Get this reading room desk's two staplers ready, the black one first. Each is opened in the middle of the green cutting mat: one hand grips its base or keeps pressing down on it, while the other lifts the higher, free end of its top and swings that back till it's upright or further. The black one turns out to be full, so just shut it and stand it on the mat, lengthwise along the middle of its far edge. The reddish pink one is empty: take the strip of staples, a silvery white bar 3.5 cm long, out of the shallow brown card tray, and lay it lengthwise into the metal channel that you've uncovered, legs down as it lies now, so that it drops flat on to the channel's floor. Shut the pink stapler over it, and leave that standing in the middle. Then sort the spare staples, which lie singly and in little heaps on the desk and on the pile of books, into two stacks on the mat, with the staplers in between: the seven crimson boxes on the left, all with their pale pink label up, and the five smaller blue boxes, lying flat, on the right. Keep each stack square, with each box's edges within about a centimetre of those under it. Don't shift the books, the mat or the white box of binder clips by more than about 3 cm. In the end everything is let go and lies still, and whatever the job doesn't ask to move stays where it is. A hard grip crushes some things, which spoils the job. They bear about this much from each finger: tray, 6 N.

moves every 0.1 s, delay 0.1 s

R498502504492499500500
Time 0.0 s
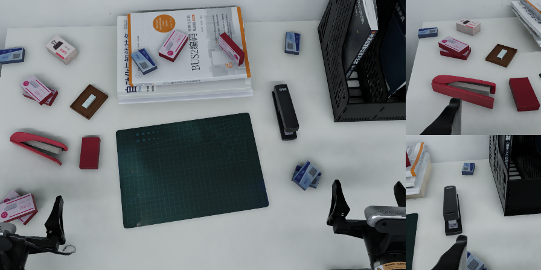C568 R572674297500532595600506498100 L426675292501532595600503497101

R497504508484498500500
R495503513480497499500
R493500516480496499500
R491502519479496499491
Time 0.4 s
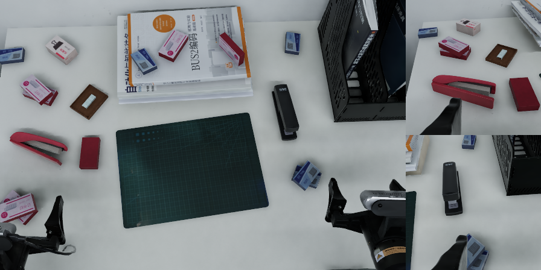C568 R571677299498550586600504499100 L426675292501532595600503497101

R490504522479496499491
R488508525478496499489
R488511527478496498493
R487512529480495497490
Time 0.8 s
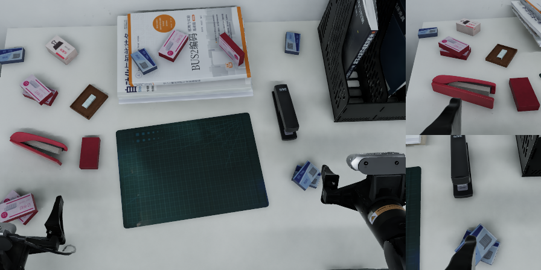C568 R566679306495570571600504504087 L426675292501532595600503497101

R486512530482496497493
R485512530485496498490
R485513530486497498492
R486513530488497498490
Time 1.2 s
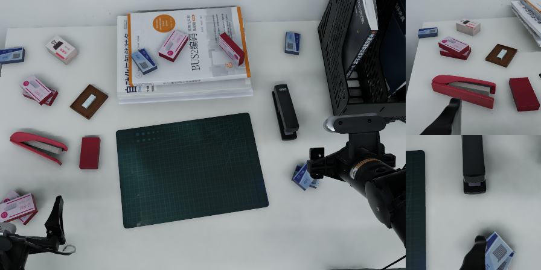C568 R561683316494584555600502508074 L426675292501532595600503497101

R485513530489498498493
R485512531491498499491
R485512531492499499494
R485512530493499499500
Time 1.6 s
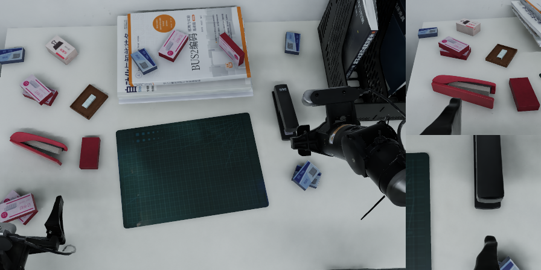C568 R556688327495590544599500511062 L426675292501532595600503497101

R486511528494499499500
R490508520496500499500
R492507516497500499500
R493506514
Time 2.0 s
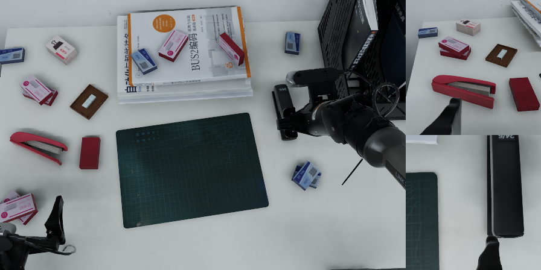C568 R551692335495592539599500513061 L426675292501532595600503497101

R494506514498500500500
R495505512
R496504509498500499500
R496503508
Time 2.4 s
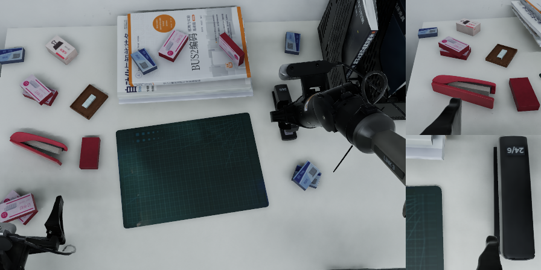C568 R549694340495593537599500513061 L426675292501532595600503497101

R496503508
R497503508
R497503508498500499500
R498503505
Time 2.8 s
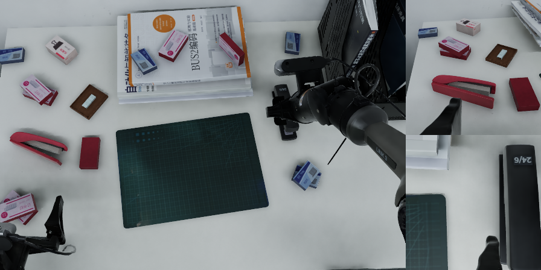C568 R548695342495593536599500512061 L426675292501532595600503497101

R500502502
hold
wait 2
R500508503
R500515506
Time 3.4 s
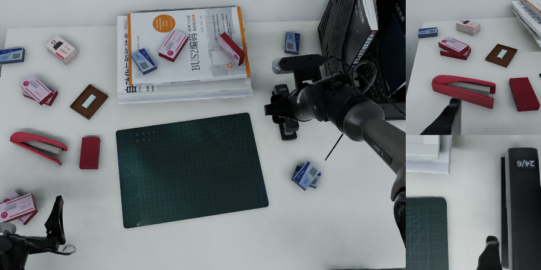C568 R547695343496594535599500512061 L426675292501532595600503497101

R499522509
R499524512
R499517510
R499515509
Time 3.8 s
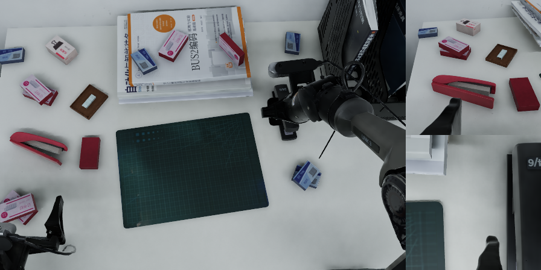C568 R547703345496594533599499513061 L426675292501532595600503497101

R499514509502499500500
R500515509
R500510507
R501507507
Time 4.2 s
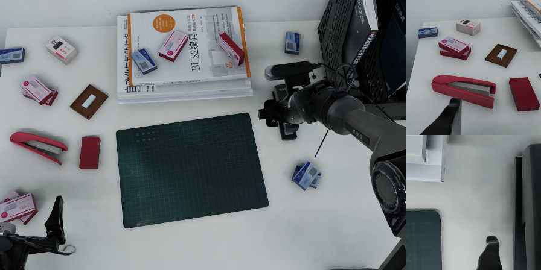C568 R546708346496594533599499514061 L426675292501532595600503497101

R501506507
R501507507
R501507508
R501504507
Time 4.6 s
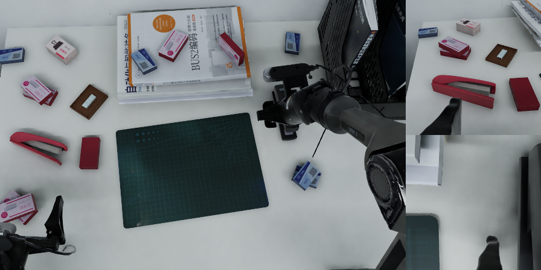C568 R546711347496594533599499514061 L426675292501532595600503497101

R501504507
R502504507
R502503506
R502501505
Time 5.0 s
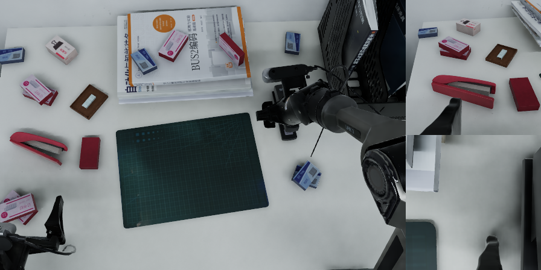C568 R546713347496594533599499514061 L426675292501532595600503497101

R501499505
R501499504
R501499504502500500492
R501499503502500500492
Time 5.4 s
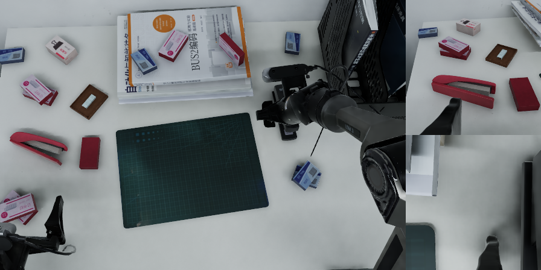C568 R546713348496594534599499514059 L426675292501532595600503497101

R501500502501500500484
R501500500500500500484
R501501499500500500484
R500500499500500500484
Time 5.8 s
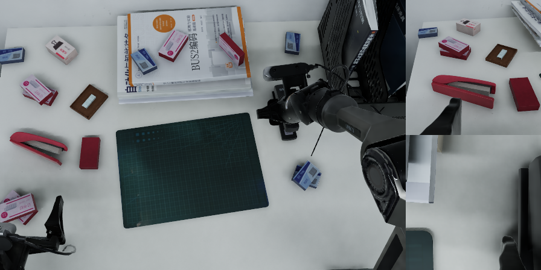C568 R546712349496593535599499513035 L426675292501532595600503497101

R500500499500500500484
R500500499500500500484
R500501499500500500492
R500500499500500500492
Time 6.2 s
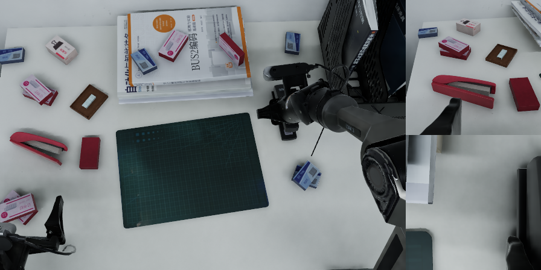C568 R546712349496593535599499513033 L426675292501532595600503497101

R500500499500500500492
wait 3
R500490499
R500480498
R497470489500496500490
R494462482501493500490
